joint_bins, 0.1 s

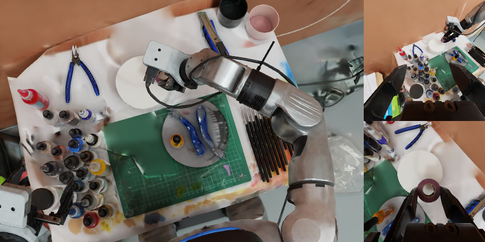R joints -76 -31 58 22 58 56 17, 370 -14 83, 31 45 -84, 81 -58 -1, 40. L joints 42 71 87 -38 -89 67 -26, 207 229 242, 73 -40 -55, -48 -88 1, 82. Camera 140 13 866, 15 -4 -99, -28 -96 0

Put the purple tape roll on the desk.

129 125 129 128 127 126 131 90 126 129 121 127 128 123 132 255
